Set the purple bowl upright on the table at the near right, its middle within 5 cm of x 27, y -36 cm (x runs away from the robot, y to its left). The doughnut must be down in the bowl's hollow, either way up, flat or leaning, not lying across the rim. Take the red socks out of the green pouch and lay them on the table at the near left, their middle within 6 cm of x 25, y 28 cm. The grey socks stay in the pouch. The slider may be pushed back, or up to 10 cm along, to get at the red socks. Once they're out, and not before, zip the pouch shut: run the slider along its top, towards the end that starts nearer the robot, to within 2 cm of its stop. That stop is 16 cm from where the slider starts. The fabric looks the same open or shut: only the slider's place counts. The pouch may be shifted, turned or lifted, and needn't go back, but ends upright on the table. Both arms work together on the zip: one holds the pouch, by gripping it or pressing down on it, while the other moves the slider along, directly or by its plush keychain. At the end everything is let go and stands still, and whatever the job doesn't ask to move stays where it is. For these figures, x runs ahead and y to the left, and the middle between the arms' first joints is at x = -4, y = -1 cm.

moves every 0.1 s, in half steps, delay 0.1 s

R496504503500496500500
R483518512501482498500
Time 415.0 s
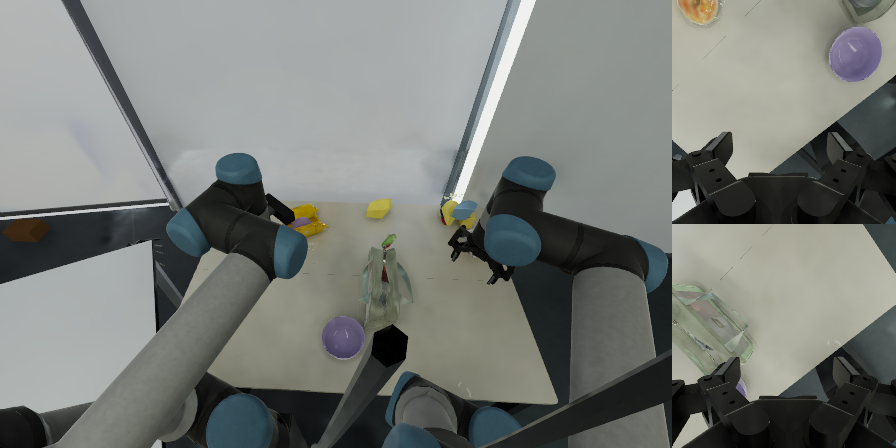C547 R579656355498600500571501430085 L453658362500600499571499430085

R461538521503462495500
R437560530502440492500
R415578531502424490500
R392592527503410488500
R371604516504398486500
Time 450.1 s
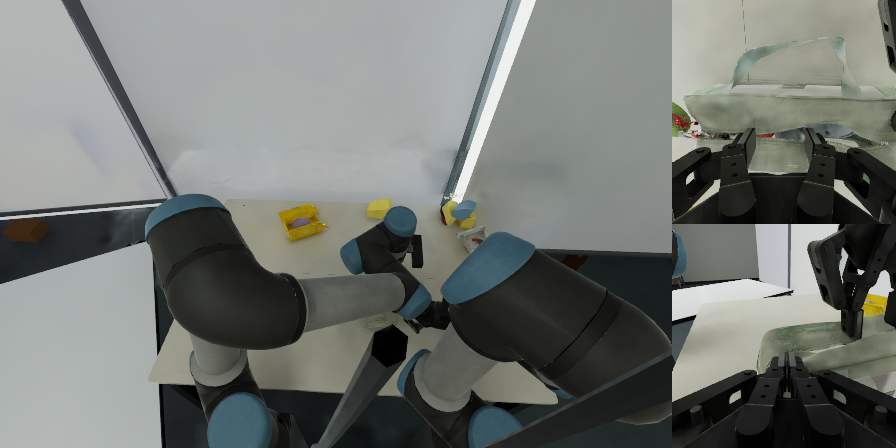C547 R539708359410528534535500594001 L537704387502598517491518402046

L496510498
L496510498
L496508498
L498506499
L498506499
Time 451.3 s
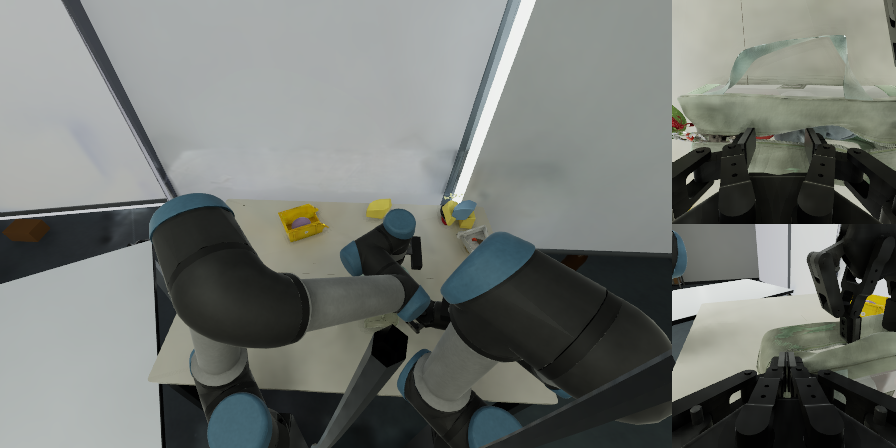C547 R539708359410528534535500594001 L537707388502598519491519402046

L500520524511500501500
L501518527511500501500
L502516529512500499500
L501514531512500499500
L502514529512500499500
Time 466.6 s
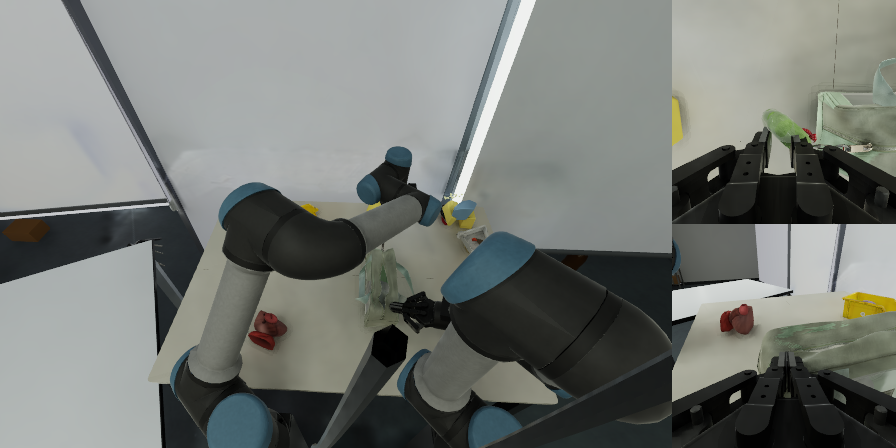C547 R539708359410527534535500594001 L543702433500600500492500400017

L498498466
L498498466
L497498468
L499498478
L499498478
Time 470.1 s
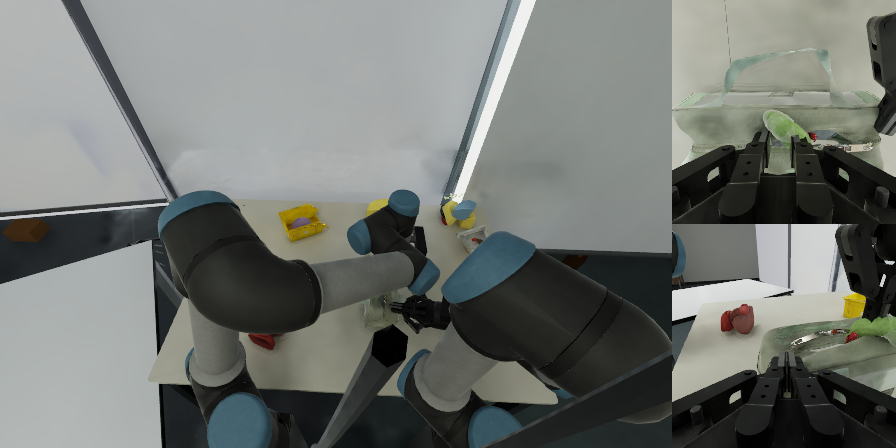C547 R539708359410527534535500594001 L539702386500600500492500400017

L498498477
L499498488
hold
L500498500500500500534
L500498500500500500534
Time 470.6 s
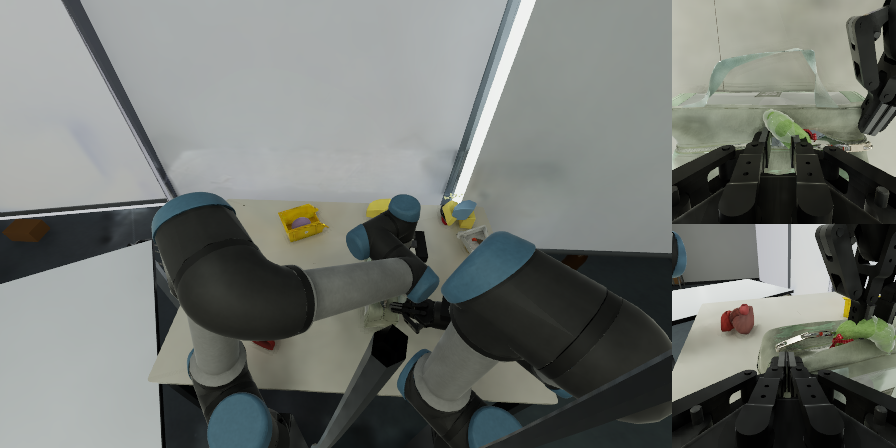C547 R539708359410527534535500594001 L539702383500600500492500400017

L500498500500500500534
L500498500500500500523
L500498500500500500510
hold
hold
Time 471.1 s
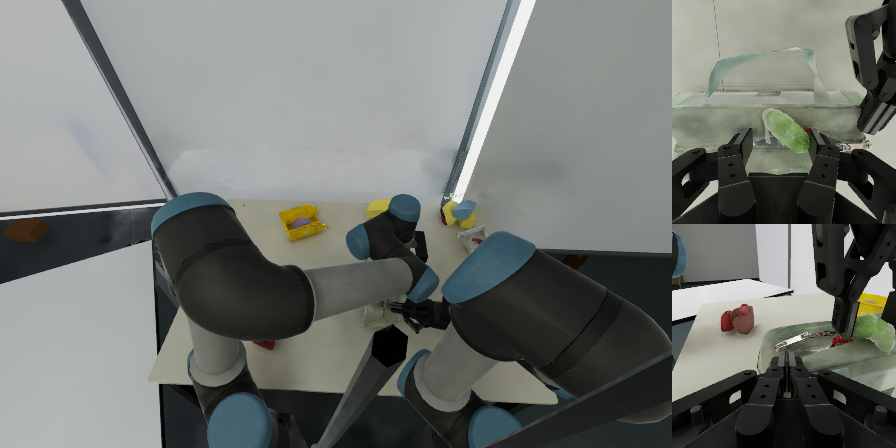C547 R539708359410527534535500594001 L539702383500600500492500400051

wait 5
L500470500500500500517
L500440500500500500517
L500418500500500500532
L500418500500500500519
L502448501500500500515
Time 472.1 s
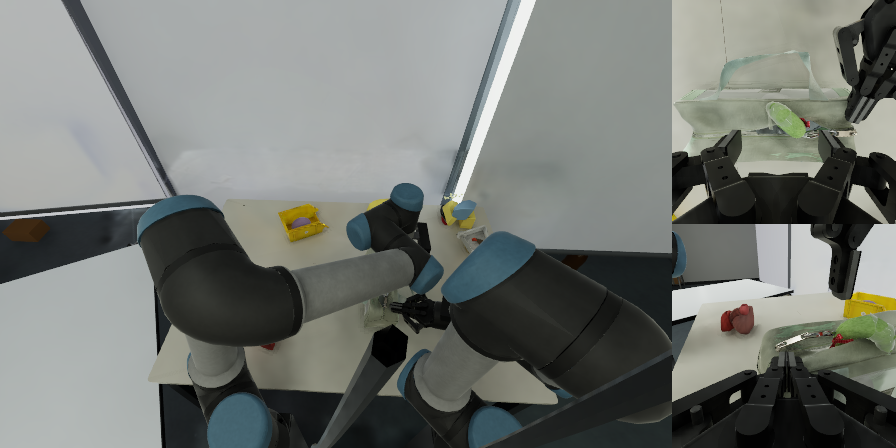C547 R539708359410527534535500594001 L539689383499600500492500400083

L502478501
hold
hold
R509460495500500500514
R517418492500500500514
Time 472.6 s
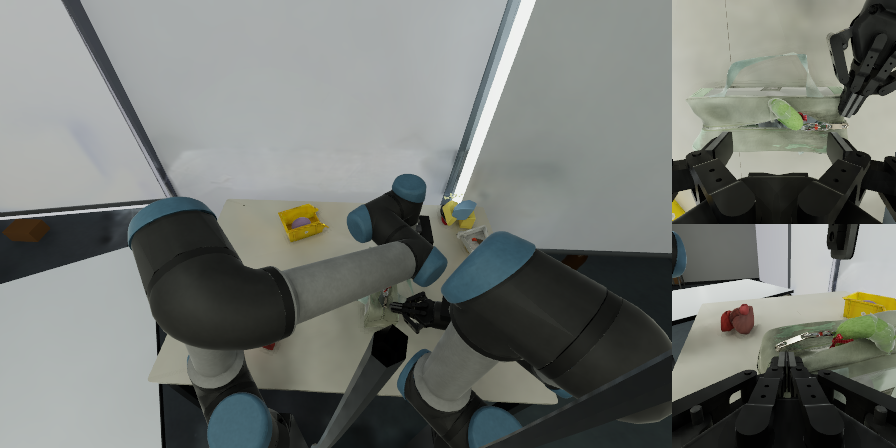C547 R539707359410527534535501594002 L539687383500600500492500400085

R535392488501500498540
R546396486501500498537
R536436490501500498535
R517474497502500501522
R504500502502500501509
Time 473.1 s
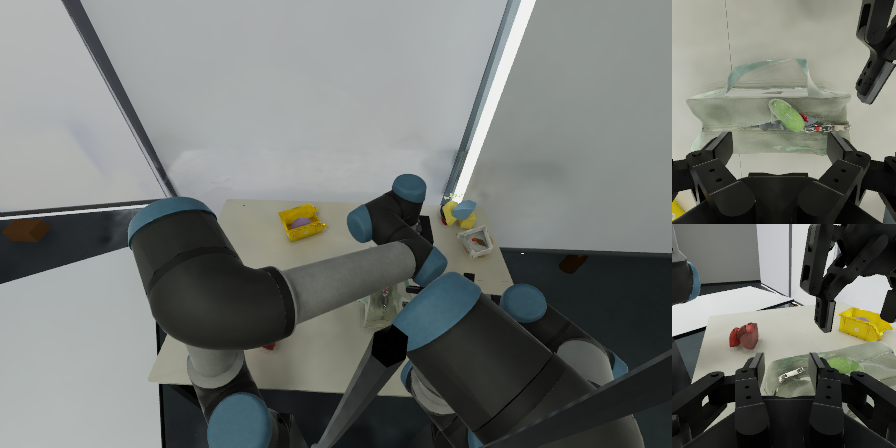C547 R546689356410528533535500594051 L539687383500600500492500400085

R504498502
hold
hold
hold
hold
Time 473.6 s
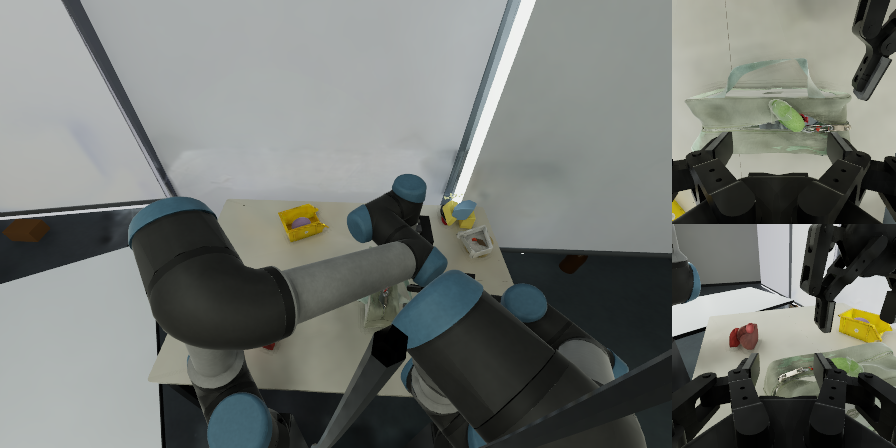C547 R546689357410527533535500594051 L539687383500600500492500400085

hold
hold
hold
hold
hold
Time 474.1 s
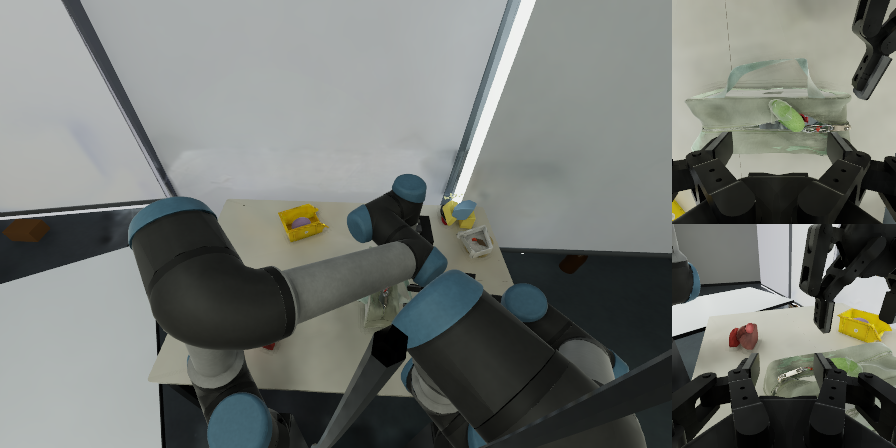C547 R546688357410527533535500594051 L539687383500600500492500400085

hold
hold
hold
hold
hold
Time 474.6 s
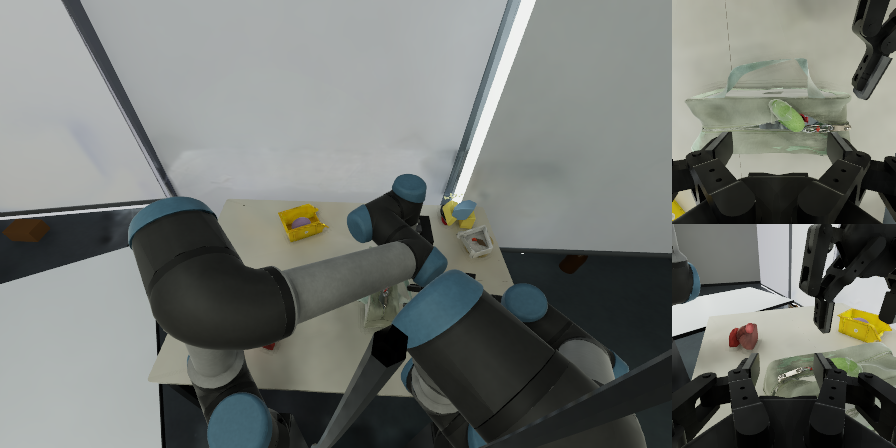C547 R546688357410527533535500594051 L539687383500600500492500400085

done
